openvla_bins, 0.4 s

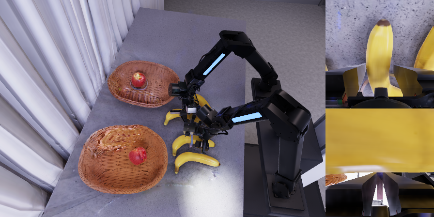R 121 90 1037, 3 99 -17, 100 -2 4, 9. L 158 148 1035, -30 48 83, -20 81 -54, 51. Camera 958, 0 -56 -83

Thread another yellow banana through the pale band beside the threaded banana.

128 128 129 129 128 128 0 137 119 100 128 127 131 157
